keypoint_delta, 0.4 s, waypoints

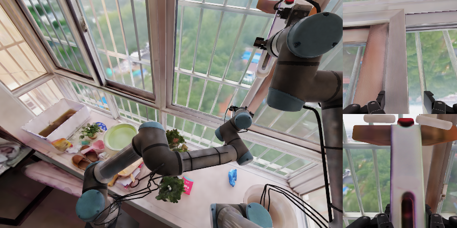R 379 218 546, 36 42 84, 92 0 -39, 51. L 481 670 668, 40 50 77, -89 0 46, 64. Camera 1431, 2 74 67, 100 -3 0

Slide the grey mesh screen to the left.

R500500500537500484463500516 L468498514500500498493500505
